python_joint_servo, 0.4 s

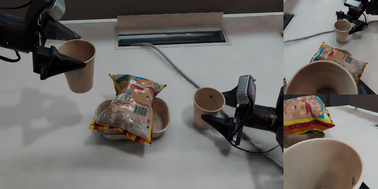R joints -3 122 41 69 -68 -14, 400 -162 63, 40 91 -10, 91 -41 0, 69. L joints -5 104 102 -60 56 62, 408 134 255, 18 -84 -51, -98 -20 0, 78. Camera -40 34 626, 66 -4 -75, -6 -100 0
right.servo_j([-0.047, 2.132, 0.720, 1.203, -1.182, -0.242])
right.gripper.move(0.069)
left.servo_j([-0.080, 1.818, 1.772, -1.052, 0.974, 1.075])
left.gripper.move(0.078)

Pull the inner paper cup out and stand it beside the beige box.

right.gripper.move(0.067)
left.servo_j([0.087, 1.690, 1.197, -0.517, 0.959, 0.960])
left.gripper.move(0.077)
